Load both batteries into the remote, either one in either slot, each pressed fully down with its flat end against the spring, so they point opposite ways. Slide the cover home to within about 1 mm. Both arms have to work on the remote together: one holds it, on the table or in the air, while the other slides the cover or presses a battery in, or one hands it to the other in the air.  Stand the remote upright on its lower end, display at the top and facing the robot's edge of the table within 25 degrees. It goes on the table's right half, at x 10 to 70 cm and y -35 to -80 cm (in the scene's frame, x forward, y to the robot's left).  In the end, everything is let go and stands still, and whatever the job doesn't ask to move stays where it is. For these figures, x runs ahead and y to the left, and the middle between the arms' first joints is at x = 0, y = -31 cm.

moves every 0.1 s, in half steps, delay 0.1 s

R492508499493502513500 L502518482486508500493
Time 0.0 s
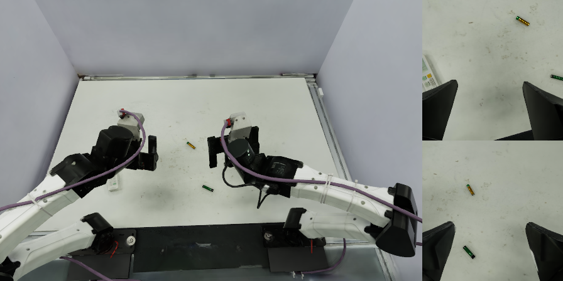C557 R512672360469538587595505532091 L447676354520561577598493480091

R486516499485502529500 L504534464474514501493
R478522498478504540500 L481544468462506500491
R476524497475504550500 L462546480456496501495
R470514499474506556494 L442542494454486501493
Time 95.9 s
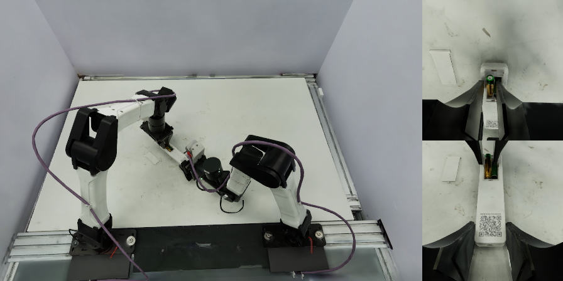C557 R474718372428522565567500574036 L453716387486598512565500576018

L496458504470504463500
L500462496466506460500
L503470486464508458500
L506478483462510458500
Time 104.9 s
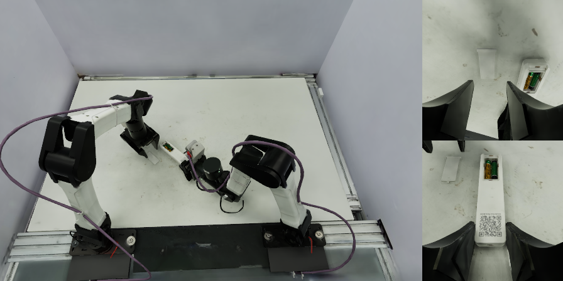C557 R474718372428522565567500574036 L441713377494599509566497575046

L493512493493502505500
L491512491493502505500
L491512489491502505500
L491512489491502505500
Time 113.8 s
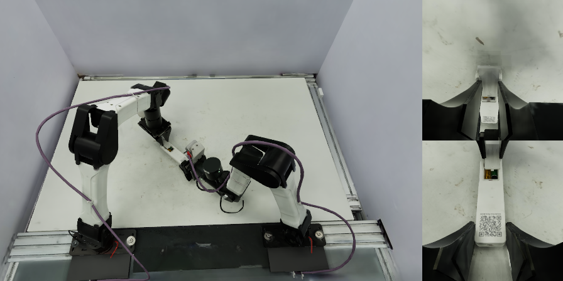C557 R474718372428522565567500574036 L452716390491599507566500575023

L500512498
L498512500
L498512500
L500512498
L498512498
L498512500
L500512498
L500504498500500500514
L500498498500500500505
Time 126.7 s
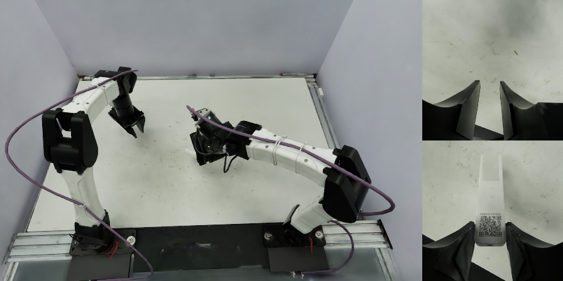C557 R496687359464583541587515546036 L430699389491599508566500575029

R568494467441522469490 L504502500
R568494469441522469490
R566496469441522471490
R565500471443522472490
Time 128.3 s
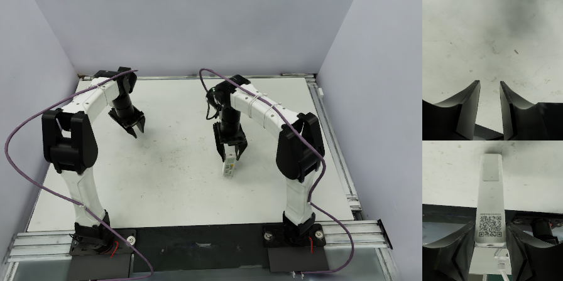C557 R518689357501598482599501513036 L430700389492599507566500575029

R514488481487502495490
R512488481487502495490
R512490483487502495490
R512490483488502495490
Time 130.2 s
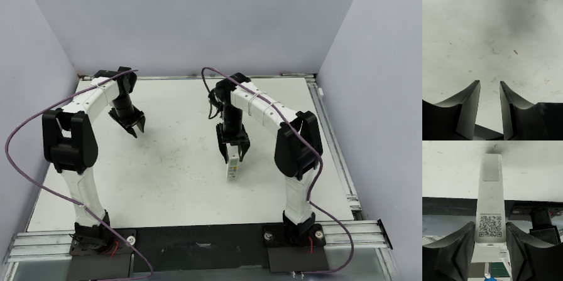C557 R519687355503597476599500511036 L431700389492599507566500575029

R500526500
R502526498
R502526498
R502528498
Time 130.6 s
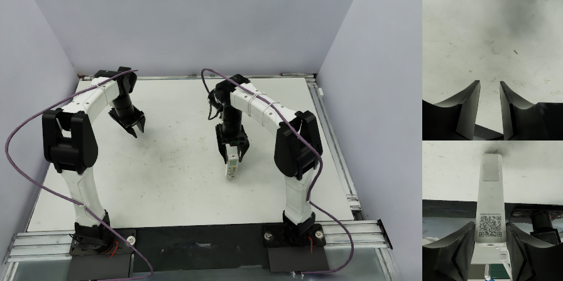C557 R519689355502597477599500511036 L431700389492599507566500575029

R502530496
R504532496
R502532498
R502532498
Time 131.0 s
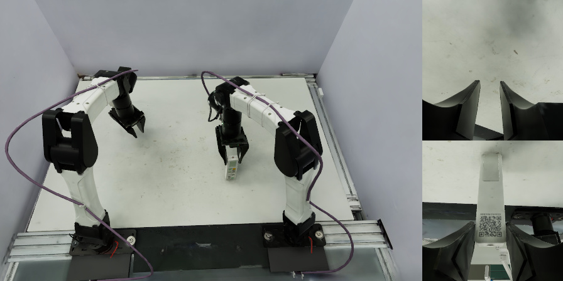C557 R519691355503597477599500511036 L431700389492599507566500575029

R500500500
hold
hold
hold
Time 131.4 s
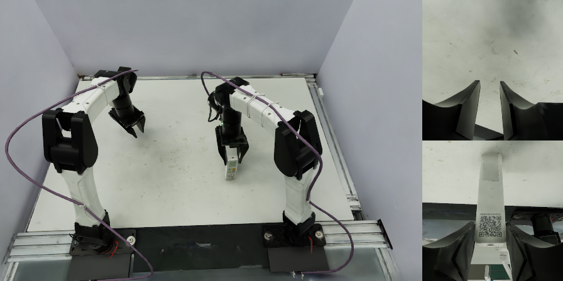C557 R519691355503597477599500511036 L431700389492599507566500575029

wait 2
R500502500500500500514
R500500498500500500511
R500502498500500500511
hold
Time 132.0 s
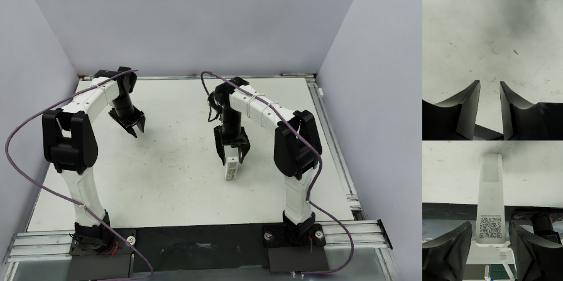C557 R519691355503597477599500511047 L431700389492599507566500575029

hold
hold
R500502500500500500516
R500500500500500500516
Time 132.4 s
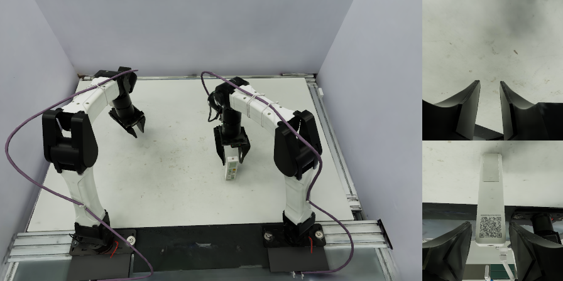C557 R519691355503597477599500511051 L431700389492599507566500575029

R500500500500500500512
R500500498
R500500498
R500502498
R500500500
hold
R500486502504500500500
R499472506508500501500
R499456512514500501500
R498440518520500504500
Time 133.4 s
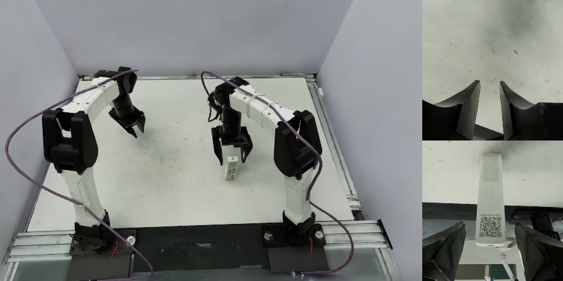C557 R519690355502597477599500511063 L431700389492599507566500575029

R499430532530500503500
R502426540540502502500
R503420551548502503500
R504418555552502504500
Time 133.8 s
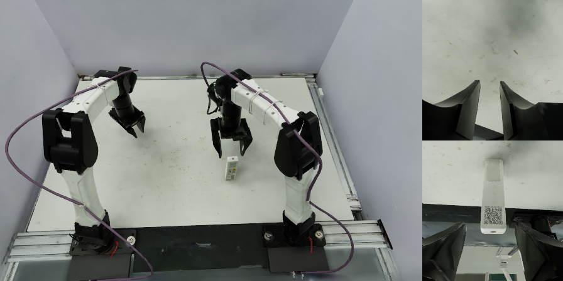C557 R517684361500599489599501512063 L431700389492599507566500575029

R503436543542502503500
R505456529530502501500
R504472519520502500500
R500478516516502502500
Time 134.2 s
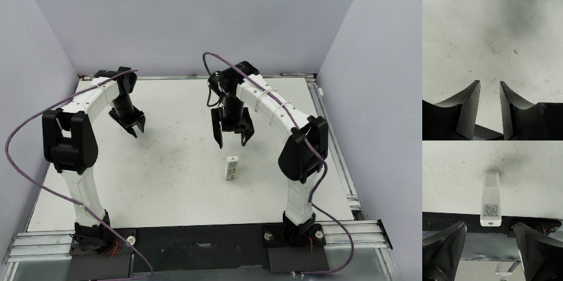C557 R518678364500600501599500512063 L431700389492599507566500575029

R499478514514502501500
R499478514514502503500
R499478512512500503500
R499482508510500503500
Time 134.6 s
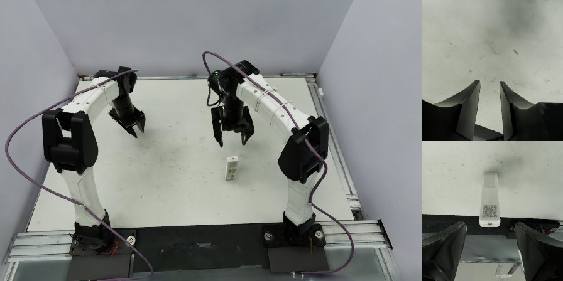C557 R518677365500600504599499511063 L431700389492599507566500575029

R498488504506500503500
R498496502
hold
R498504502
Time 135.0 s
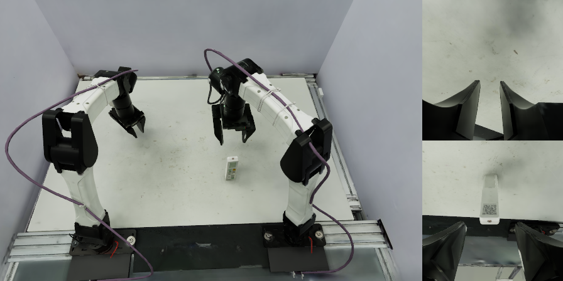C557 R518675365499600507599500511063 L431700389492599507566500575029

R498504502
R498504502
hold
hold
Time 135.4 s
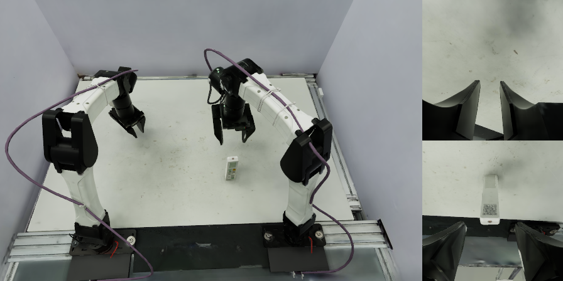C557 R518675366499600507599500511063 L431700389492599507566500575029

hold
hold
hold
hold
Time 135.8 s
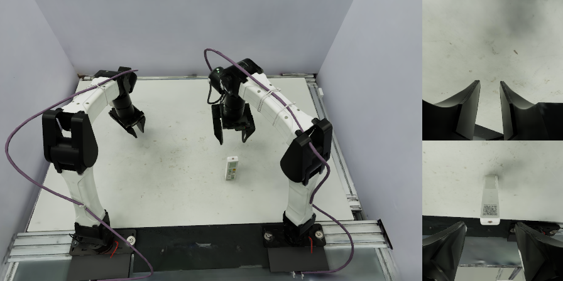C557 R518675366499600507599500511063 L431700389492599507566500575029

hold
hold
hold
hold
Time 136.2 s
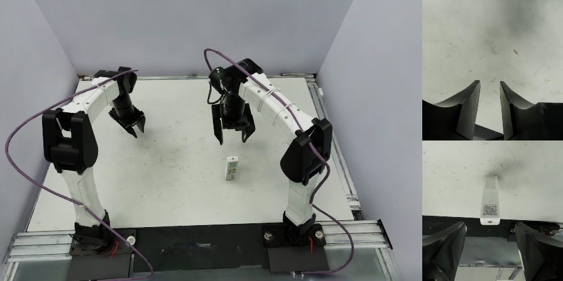C557 R518675366499600507599500511063 L431700389492599507566500575029

done
